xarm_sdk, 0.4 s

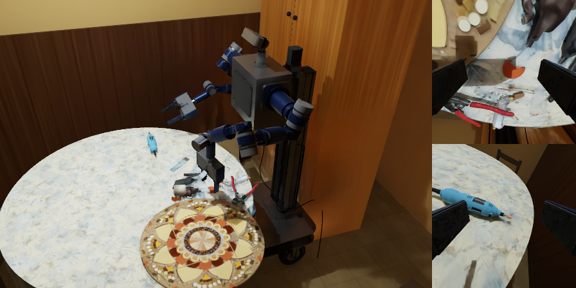R 383 -401 129, 92 -2 -38, 11 -95 30, 86. L 327 200 77, -4 -14 -99, 31 -94 12, 86. Camera 789 1534 1275, -29 -77 -56, -94 35 0
right.set_servo_cartesian([382.6, -401.2, 129.0, 141.7, -60.7, 41.2])
right.set_gripper_position(850)
left.set_servo_cartesian([327.3, 199.6, 76.9, 172.9, 4.4, 17.4])
left.set_gripper_position(850)

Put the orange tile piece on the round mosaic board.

right.set_servo_cartesian([382.7, -403.1, 128.0, 141.7, -60.7, 41.1])
left.set_servo_cartesian([313.5, 168.1, 74.7, 178.0, 0.7, -3.1])
